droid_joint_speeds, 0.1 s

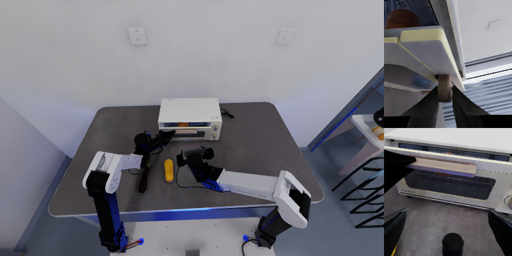R joints 54 90 54 13 41 15, 351 -13 185, 91 18 -36, 20 -98 1, 93. L joints -12 113 55 57 39 -74, 469 84 175, 61 -79 -3, -18 -17 97, 15. Camera -83 3 848, 66 -2 -75, -4 -100 0

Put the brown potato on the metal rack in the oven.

[0.00, 0.00, 0.00, 0.00, 0.00, 0.00, 0.00, 0.01, 0.25, 0.48, -0.08, -0.08, -0.64, 0.71]
